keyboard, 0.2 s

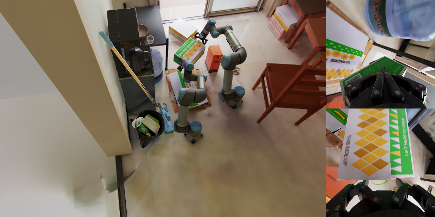R 387 1977 1823, -36 93 -4, -75 -26 61, 87. L 189 1991 1575, -23 65 72, -55 -70 45, 0. Camera 2271, 0 89 46, 100 0 0

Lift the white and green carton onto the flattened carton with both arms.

R> a2 f16 s48 x1 L> a3 f15 s47
